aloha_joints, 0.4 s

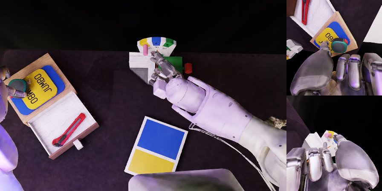R joints 74 -20 -3 65 46 -38 4, 627 22 129, 72 69 0, 0 0 100, 33, tips -57 -73 198, -51 -112 197, -28 -77 100, -9 -79 93, 10 -87 83. L joints 119 -27 -101 66 -10 -3 5, 525 484 125, -8 -7 -99, 73 67 -11, 84, tips -64 49 198, -63 148 199, -23 75 103, -3 77 97, 16 85 87. Camera 172 64 1050, 33 -1 -95, -2 -100 0
[2.078, -0.466, -1.759, 1.152, -0.177, -0.045, 0.079, 0.89, -0.064, 0.049, 0.198, -0.063, 0.148, 0.199, -0.023, 0.075, 0.103, -0.003, 0.077, 0.097, 0.016, 0.085, 0.087, 1.293, -0.343, -0.046, 1.141, 0.806, -0.665, 0.076, 0.36, -0.057, -0.073, 0.198, -0.051, -0.112, 0.197, -0.028, -0.077, 0.100, -0.009, -0.079, 0.093, 0.010, -0.087, 0.083]

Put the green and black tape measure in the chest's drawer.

[1.997, -0.474, -1.731, 1.099, -0.164, -0.062, 0.086, 0.48, -0.060, 0.058, 0.199, -0.059, 0.140, 0.200, -0.023, 0.075, 0.103, -0.003, 0.077, 0.097, 0.016, 0.085, 0.087, 1.293, -0.343, -0.046, 1.141, 0.806, -0.665, 0.076, 0.38, -0.057, -0.073, 0.198, -0.051, -0.111, 0.197, -0.028, -0.077, 0.100, -0.009, -0.079, 0.093, 0.010, -0.087, 0.083]
